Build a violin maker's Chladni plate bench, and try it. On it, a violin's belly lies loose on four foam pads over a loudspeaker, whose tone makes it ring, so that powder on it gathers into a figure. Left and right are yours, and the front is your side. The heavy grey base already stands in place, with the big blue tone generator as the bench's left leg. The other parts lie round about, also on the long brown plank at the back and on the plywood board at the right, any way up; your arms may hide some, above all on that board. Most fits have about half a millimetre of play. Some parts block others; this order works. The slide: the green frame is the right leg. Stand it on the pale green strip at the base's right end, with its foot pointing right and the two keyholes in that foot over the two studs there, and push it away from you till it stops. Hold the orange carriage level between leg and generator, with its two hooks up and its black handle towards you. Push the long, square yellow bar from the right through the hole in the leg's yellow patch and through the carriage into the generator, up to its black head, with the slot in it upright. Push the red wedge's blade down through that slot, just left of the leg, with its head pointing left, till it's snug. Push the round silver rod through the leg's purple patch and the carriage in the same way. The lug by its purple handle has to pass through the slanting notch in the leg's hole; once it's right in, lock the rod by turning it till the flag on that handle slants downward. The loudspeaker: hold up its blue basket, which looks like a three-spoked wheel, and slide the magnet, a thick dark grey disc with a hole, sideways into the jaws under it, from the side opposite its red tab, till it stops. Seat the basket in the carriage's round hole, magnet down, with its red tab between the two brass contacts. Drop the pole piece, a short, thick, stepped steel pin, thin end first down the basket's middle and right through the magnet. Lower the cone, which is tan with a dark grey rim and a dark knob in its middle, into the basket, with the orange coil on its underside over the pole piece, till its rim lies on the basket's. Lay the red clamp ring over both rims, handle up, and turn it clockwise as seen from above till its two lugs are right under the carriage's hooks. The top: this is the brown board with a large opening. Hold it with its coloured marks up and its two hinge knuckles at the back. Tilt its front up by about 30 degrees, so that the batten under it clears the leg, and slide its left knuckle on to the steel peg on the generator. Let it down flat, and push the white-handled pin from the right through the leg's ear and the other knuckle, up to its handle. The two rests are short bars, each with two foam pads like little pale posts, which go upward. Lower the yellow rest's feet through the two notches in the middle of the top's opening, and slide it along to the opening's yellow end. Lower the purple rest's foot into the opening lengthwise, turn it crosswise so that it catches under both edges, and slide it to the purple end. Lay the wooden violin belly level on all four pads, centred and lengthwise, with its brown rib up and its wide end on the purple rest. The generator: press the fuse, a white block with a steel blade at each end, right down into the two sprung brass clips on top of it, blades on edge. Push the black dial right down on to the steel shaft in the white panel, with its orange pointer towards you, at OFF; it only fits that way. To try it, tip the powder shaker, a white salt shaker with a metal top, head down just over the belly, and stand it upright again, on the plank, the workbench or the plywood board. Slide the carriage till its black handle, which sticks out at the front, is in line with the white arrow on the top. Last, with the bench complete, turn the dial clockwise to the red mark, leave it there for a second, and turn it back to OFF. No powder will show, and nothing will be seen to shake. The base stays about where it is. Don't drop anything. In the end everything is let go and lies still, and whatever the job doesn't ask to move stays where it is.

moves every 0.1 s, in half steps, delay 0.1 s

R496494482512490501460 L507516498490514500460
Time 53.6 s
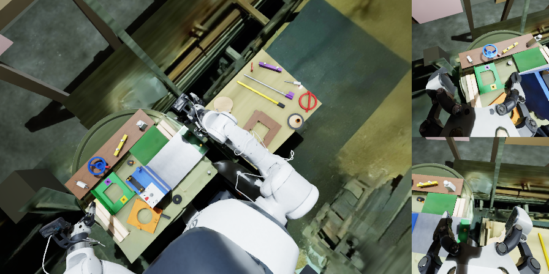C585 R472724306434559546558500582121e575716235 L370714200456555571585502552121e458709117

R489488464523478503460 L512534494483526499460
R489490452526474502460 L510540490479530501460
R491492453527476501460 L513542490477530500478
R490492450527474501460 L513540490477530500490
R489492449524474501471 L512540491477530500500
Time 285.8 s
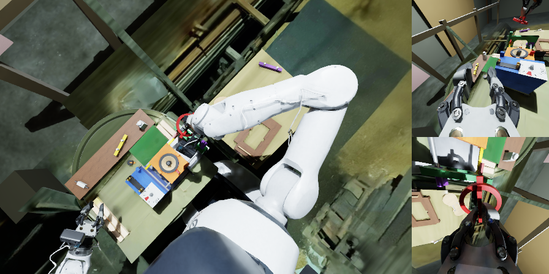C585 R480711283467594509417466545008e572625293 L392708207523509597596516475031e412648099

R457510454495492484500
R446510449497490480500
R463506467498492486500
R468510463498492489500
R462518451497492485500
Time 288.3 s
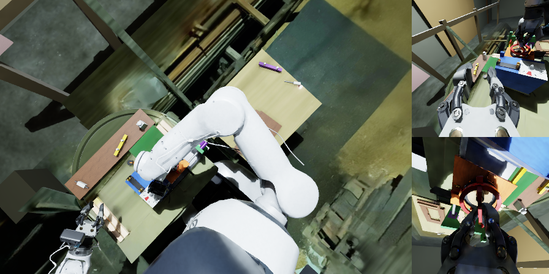C585 R456733244501600500405501530008e510626279 L392708207523509597596516475031e412648099

R501506496
R501504496
R501504496
R501502496
R501502496
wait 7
R500506500
R501512498
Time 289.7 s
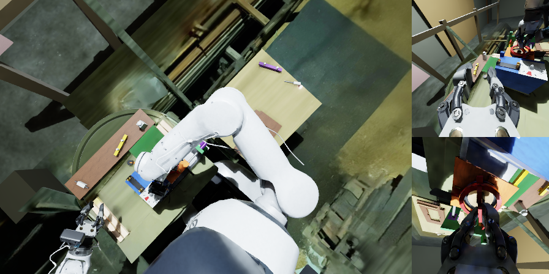C585 R456734243501600499405501530008e510627279 L392708207523509597596516475031e412648099

R501514498
R500512500
R499512502
R502512501
R502512501
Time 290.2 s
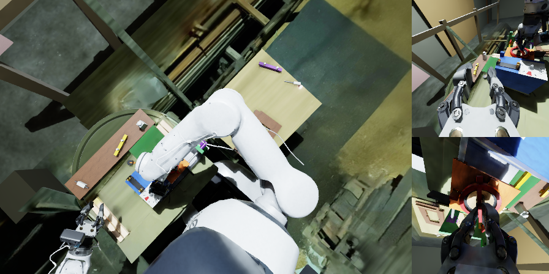C585 R456737243501600499405501530008e509629278 L392708207523509597596516475031e412648099

R502506501
Re495496494
Re495494494
hold
hold
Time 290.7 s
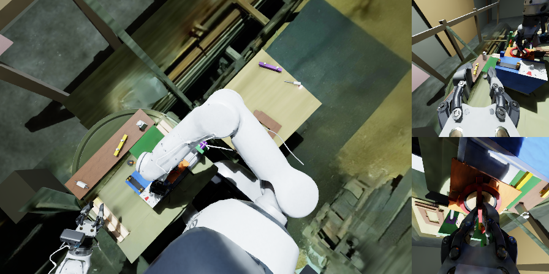C585 R456738243501600499405501530008e508629278 L392708207523509597596516475031e412648099

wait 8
R503504500500514497500
R503504500500528497500
R503504500501530498500
R503504500500530500500
R503504500500532500500
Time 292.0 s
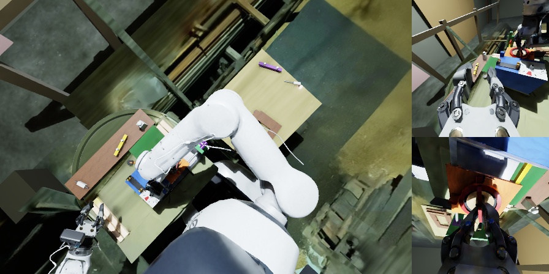C585 R456738243501600499413502550008e508629278 L392708207523509597596516475031e412648099

R503504500498532499500
R503504500498530499500
R503504500498532499500
R503504500501518498500e498498496
R503504500e496496495
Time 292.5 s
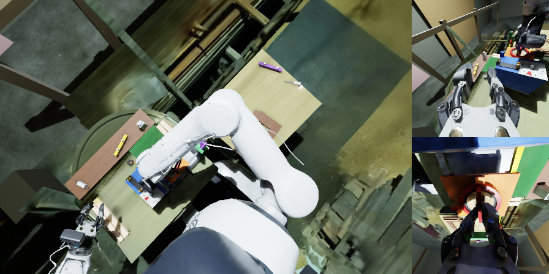C585 R456738243501600499429502570009e509630278 L392708207523509597596516475031e412648099

R503504500
R503504500
R503504500
R503504500
R503504500
R503504500
R503504500
R503504500
R503504500
R503504500
R503504500
R503504500498502499514 L521480509496506495531
R503504500498502499513 L542458514496514489531
